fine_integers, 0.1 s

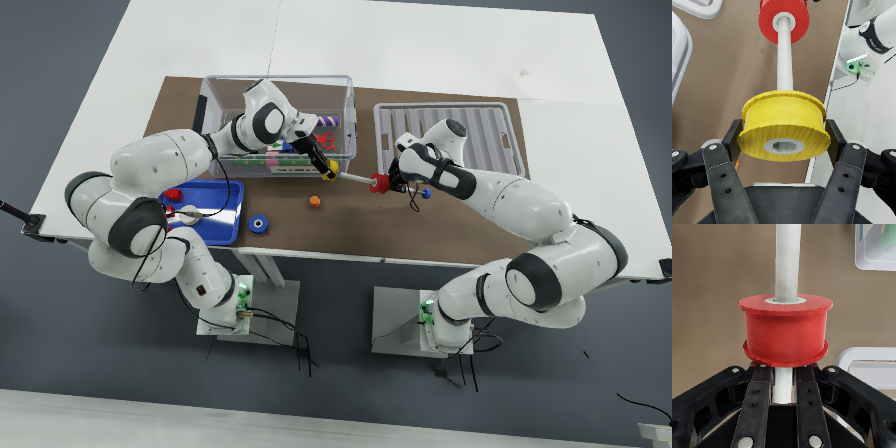R 364 -152 134, -4 39 -92, 99 12 1, 16. L 348 49 228, -23 -60 -77, -84 -28 46, 70. Camera -240 -4 1171, 39 2 -92, 7 -100 1
36372,-15184,13398,-18674,-21110,-3997,1648,34848,4914,22819,20798,-13118,1739,6996

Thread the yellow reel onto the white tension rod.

36374,-15168,13416,-18696,-21080,-3990,44,34659,5028,22615,20831,-13098,1719,3037
